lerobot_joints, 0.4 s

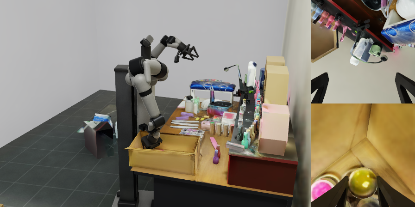R joints -20 116 -72 -121 -44 -44 -21, 78 -338 19, -34 36 -87, 72 69 0, 39. L joints 43 70 127 -142 28 -36 -89, 322 253 409, 79 2 -61, -33 85 -41, 89. Torso joints 640. Base. Camera 301 -1976 890, -10 93 -34, 99 11 0
{"right_j1.pos": -20.4, "right_j2.pos": 116.0, "right_j3.pos": -71.7, "right_j4.pos": -120.6, "right_j5.pos": -43.9, "right_j6.pos": -44.1, "right_j7.pos": -20.6, "right_grip.pos": 43, "left_j1.pos": 42.7, "left_j2.pos": 70.2, "left_j3.pos": 127.0, "left_j4.pos": -141.9, "left_j5.pos": 28.4, "left_j6.pos": -35.8, "left_j7.pos": -89.2, "left_grip.pos": 99, "t1.pos": 640.0, "forward.pos": 0.0, "left.pos": 0.0, "turn_left.pos": 0.0}

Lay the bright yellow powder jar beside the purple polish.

{"right_j1.pos": -20.7, "right_j2.pos": 116.9, "right_j3.pos": -71.7, "right_j4.pos": -120.6, "right_j5.pos": -43.9, "right_j6.pos": -44.6, "right_j7.pos": -20.6, "right_grip.pos": 37, "left_j1.pos": 42.7, "left_j2.pos": 70.2, "left_j3.pos": 127.0, "left_j4.pos": -141.9, "left_j5.pos": 28.4, "left_j6.pos": -35.8, "left_j7.pos": -89.2, "left_grip.pos": 99, "t1.pos": 640.0, "forward.pos": 0.0, "left.pos": 0.0, "turn_left.pos": 0.0}
